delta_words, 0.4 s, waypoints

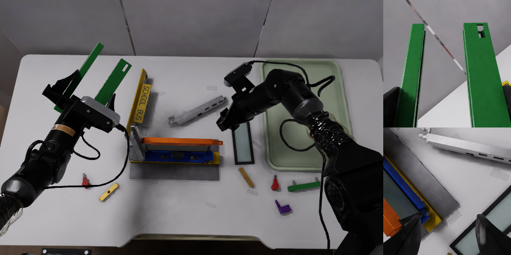R 100 782 341, -43 90 7, 68 27 69, 49. L -224 679 371, 24 26 93, 77 53 -35, 93. Camera 929, 1 93 37, 100 -1 0

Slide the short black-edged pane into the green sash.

R right 23 down 21 near 2 tipnear 6 cw 11 tipright 6 open 7 L right 45 up 45 near 31 tipaway 10 cw 11 tipleft 4 close 41
